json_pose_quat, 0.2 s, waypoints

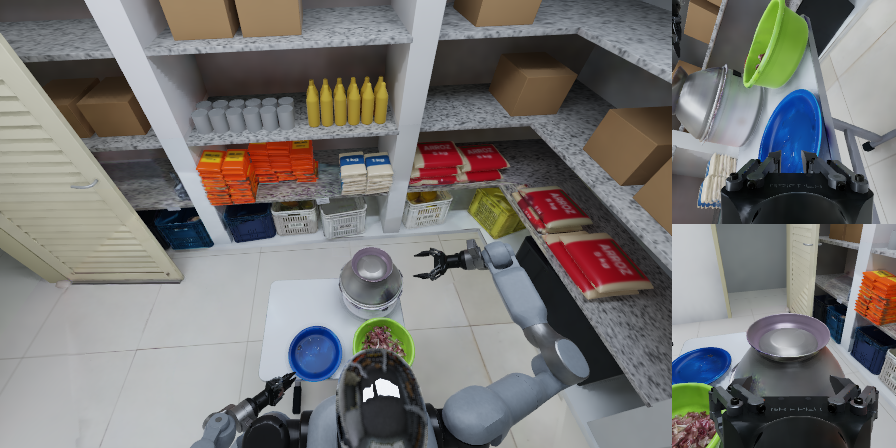R 548 -255 295, 23 86 -45, 97 -26 -1, 92. L 237 229 68, 60 -70 -39, -50 5 -86, 25. Camera -92 57 1283, 66 -1 -75, -5 -100 -3
{"right": {"position": [0.548, -0.255, 0.295], "rotation": [0.322, -0.676, -0.517, -0.415], "gripper": 0.092}, "left": {"position": [0.237, 0.229, 0.068], "rotation": [0.096, -0.424, 0.719, -0.543], "gripper": 0.025}}

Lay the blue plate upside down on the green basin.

{"right": {"position": [0.548, -0.254, 0.295]}, "left": {"position": [0.214, 0.239, 0.045], "rotation": [0.179, -0.401, 0.714, -0.546], "gripper": 0.024}}
